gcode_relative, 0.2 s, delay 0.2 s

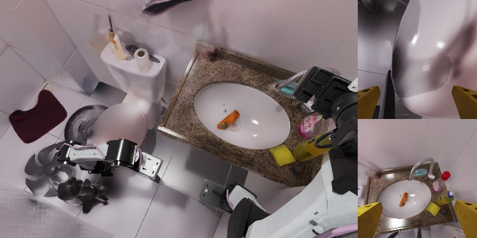R 229 -229 463, 77 -11 -63, -14 -99 0, 94. L -39 446 -477, 25 12 -96, 86 43 28, 93. Camera -68 -25 814, 33 15 -93, 40 -92 0

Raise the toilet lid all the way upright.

T2 G91 G1 X12.6 Y11.7 Z5.7 A2.0 B-2.5 C-0.8 S94.4
